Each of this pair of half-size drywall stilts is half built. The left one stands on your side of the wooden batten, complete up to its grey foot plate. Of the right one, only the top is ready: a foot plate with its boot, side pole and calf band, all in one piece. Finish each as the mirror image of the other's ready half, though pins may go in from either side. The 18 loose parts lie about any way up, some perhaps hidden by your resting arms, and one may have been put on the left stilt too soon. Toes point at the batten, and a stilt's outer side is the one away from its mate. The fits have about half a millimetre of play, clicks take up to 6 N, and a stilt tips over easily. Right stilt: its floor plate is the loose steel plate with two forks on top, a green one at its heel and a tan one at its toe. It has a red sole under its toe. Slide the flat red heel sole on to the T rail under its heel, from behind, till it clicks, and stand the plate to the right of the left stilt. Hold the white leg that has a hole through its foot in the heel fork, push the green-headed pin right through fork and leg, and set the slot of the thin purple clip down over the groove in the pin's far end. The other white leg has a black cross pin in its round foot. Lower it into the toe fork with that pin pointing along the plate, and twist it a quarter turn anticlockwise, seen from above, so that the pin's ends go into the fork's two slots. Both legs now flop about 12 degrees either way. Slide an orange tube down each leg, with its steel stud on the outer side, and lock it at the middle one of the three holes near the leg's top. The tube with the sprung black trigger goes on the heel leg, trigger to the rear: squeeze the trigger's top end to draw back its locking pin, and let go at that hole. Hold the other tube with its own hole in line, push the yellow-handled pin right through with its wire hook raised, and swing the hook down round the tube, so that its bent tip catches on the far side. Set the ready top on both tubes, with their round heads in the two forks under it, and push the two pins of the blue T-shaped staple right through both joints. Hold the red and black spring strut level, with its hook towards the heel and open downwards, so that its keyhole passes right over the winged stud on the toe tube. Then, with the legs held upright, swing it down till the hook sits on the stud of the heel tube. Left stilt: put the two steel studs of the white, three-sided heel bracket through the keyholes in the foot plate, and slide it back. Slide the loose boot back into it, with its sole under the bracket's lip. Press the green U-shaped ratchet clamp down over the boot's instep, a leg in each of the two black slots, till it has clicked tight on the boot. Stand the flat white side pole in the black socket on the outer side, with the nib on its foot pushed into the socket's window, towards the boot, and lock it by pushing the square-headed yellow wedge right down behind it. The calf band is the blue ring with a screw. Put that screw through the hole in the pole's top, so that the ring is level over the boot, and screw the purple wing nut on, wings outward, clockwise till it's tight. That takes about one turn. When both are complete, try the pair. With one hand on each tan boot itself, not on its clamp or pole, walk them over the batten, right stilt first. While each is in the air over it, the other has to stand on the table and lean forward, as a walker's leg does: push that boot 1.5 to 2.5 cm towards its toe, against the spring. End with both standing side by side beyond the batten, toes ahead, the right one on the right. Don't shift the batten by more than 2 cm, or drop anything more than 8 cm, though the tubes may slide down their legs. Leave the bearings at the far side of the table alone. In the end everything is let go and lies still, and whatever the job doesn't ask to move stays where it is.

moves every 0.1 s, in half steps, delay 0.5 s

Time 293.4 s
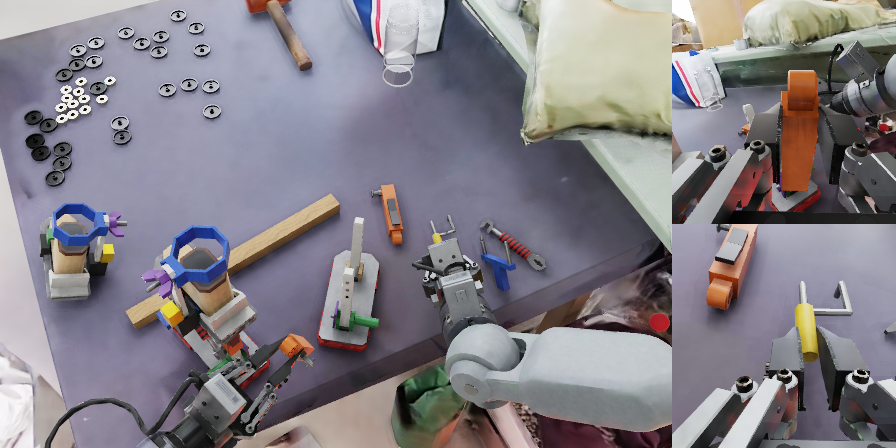C557 R541751403492547588594475522014e620669308 L488703338567504574573517434023e415685197

R493482494502478499490e523478489 L525470539487486501490
R481484487502470499490 L522482553479480503490
R497486495503480497490 L529468540489488501490e535524556
R493486496503480497490 L525474539487486501490
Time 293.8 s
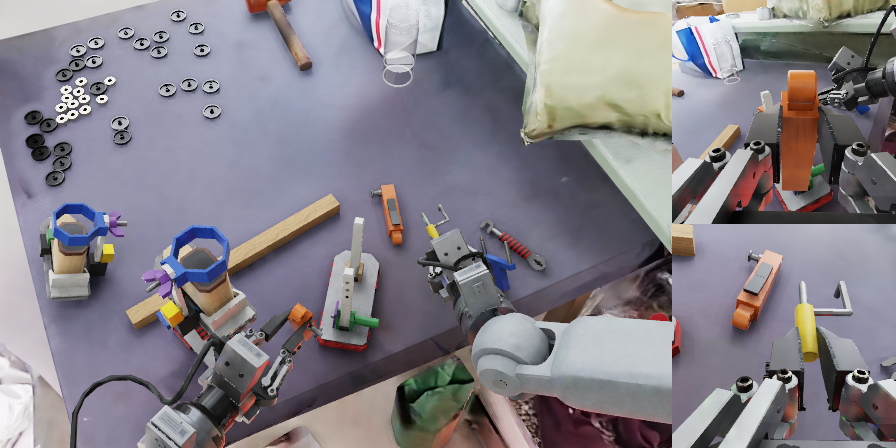C557 R539743401478546586589474537014e627661307 L491700349556516581581511442023e417688203

R482486489500470498490 L517482556479478503490
R495488495500478498490 L524472543487486501490
R499488498503480497490 L515482545487486501490e500476582
R488490491503474497490 L514496557481480503490e461426622
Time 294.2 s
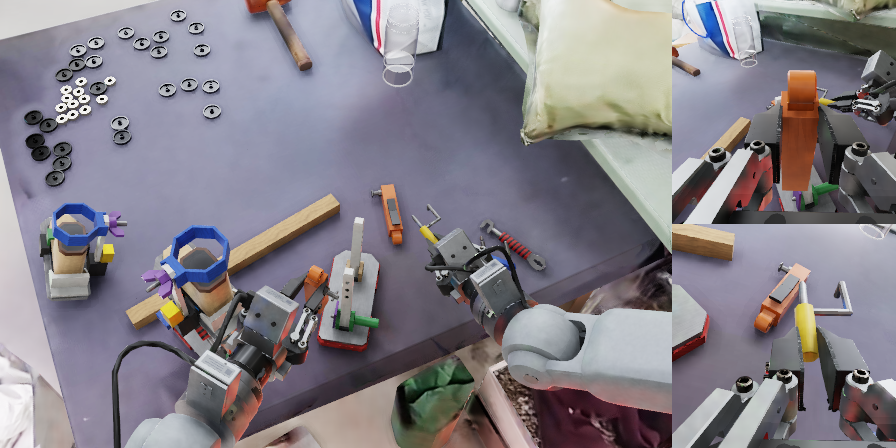C557 R537740400464545582581472552014e632655306 L496695358546526585587506451023e424693215

R495490497502480499490 L519484554486486507490
R498492500502480499490 L517498554488490507490
R491492494503476497490 L517514564486486505490
R497490497503478497490 L518510568487486503490
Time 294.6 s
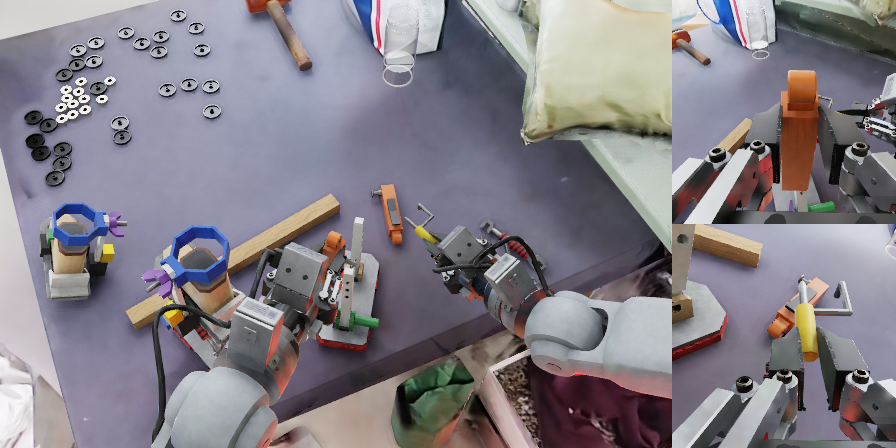C557 R534737398451545574570470565014e635651305 L500692367535536586592502462023e432695230

R495490497502478499490 L514524566489490503490e524456574
R495490497503476497490 L508534568491490504490e524458562
R495490497503478497490 L507540564491492504490
R500492502500488498490 L503524538496496501490
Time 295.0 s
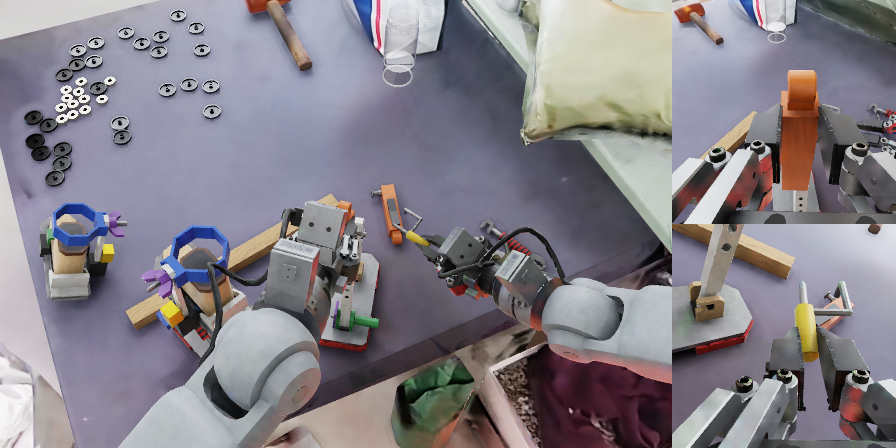C557 R531736395439545565558468575014e637648305 L503690378525546585596500472023e429684250

R500496502500490498490 L498522531496496501490
R497494497500486498490 L502524533e502460533
R496492499502488499490 L510522535498498501490e498450539
R498494501502490499490e500506498 L498518532499496504490
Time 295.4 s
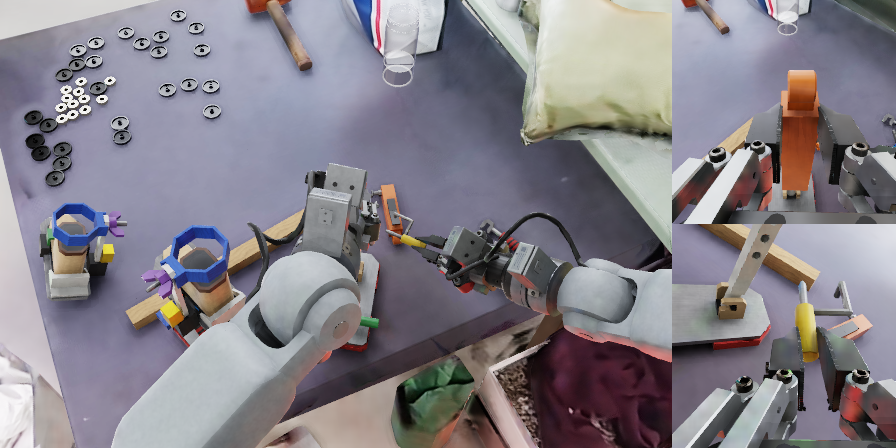C557 R529734393429545555543466584014e637646306 L507694391518552583598500479023e434676264

R498496500500492500490 L500516525
R498494501500494500490 L502514517498498500490e500468523
R498496500500494500490 L500510516e494458523
R498494501 L497506514
